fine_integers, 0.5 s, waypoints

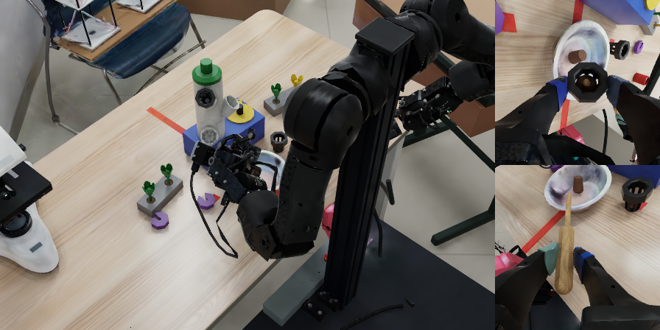R 134 -114 75, 52 70 -49, 68 -69 -26, 16. L 245 56 93, 30 -59 -75, 17 -74 66, 40. Camera -372 735 1126, 45 -50 -74, -74 -67 0
13444,-11388,7508,-21921,-7080,-10988,1639,24457,5639,9341,24093,3454,2998,3978

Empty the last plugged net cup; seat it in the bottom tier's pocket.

13427,-11377,7512,-21902,-7073,-10989,0,23850,1705,8103,22777,4976,70,0
